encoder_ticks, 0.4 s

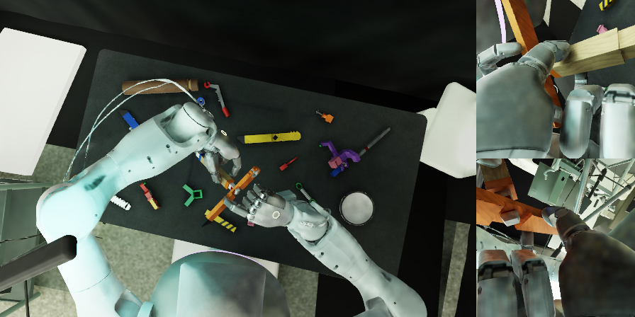R joints 45 -57 27 119 -129 -36 20, 306 24 279, 19 88 -43, -31 -36 -88, 23, tips -47 -81 197, -46 -112 198, -27 -79 96, -7 -82 91, 12 -87 82. L joints 118 -30 -36 82 -56 47 24, 359 51 251, -79 -2 -62, 52 -56 -64, 15, tips -46 84 191, -49 112 194, -26 78 96, -7 82 92, 11 86 82. Camera 381 10 1287, 4 1 -100, 16 -99 0
2555,1405,2356,3397,577,1636,2281,23,-47,-81,197,-46,-112,198,-27,-79,96,-7,-82,91,12,-87,82,3396,1711,1642,2984,1413,2587,2326,15,-46,84,191,-49,112,194,-26,78,96,-7,82,92,11,86,82

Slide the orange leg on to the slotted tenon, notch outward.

2586,1414,2319,3384,571,1627,2265,0,-48,-81,197,-46,-112,198,-27,-79,96,-7,-82,91,12,-87,82,3396,1711,1642,2985,1413,2588,2326,0,-46,83,192,-49,112,194,-26,78,97,-7,82,92,11,86,82
